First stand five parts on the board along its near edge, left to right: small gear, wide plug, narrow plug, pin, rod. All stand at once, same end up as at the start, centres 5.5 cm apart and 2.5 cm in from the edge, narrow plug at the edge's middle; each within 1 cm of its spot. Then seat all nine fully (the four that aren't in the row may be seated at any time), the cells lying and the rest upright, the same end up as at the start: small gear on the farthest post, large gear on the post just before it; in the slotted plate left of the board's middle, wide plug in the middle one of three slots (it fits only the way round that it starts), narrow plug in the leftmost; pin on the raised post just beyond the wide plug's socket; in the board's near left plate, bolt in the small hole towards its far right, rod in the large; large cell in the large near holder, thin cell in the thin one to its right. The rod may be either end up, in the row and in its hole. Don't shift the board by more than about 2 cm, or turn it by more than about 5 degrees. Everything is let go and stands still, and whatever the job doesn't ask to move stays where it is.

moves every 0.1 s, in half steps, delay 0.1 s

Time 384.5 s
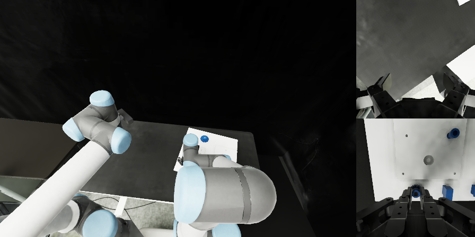C545 R518729369500600499595499470014 L429662367500600502571502430085

R500482500500500500514
R502464500500500500505
R527432494
R551414489
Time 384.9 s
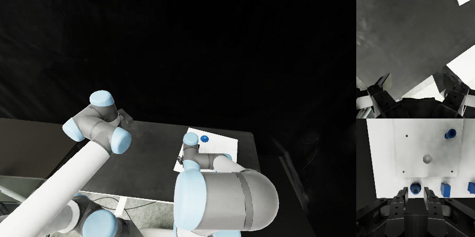C545 R518727368500600499595499470028 L429662367500600502571502430085

R593418476
R615436470
R636464464
R638476462
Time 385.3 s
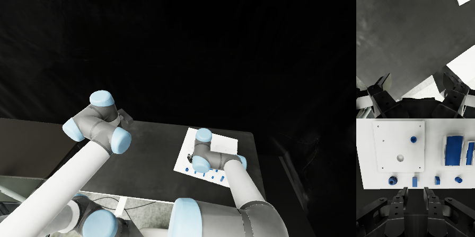C545 R535713363500600499595499470028 L429662367500600502571502430085

R638492458
R638498458
R622514463
R605526469
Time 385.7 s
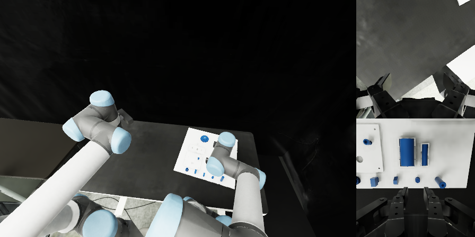C545 R560712356500600499595500470028 L429662367500600502571502430085

R562534481
R533536489
R506524497
R504510498
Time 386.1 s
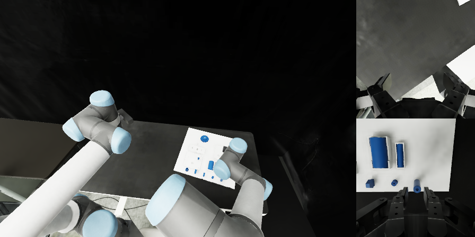C545 R571717353500600499595499470028 L429662367500600502571502430085

hold
hold
R490484505
R477468510
R430462524
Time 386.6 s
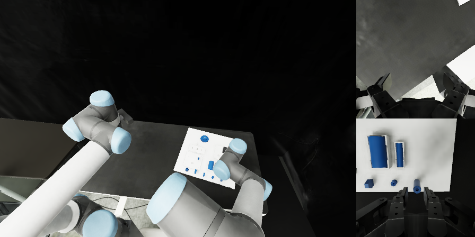C545 R570717353500600499595500470028 L429662367500600502571502430085

R390468536
R355482545
R351492549
R349508549
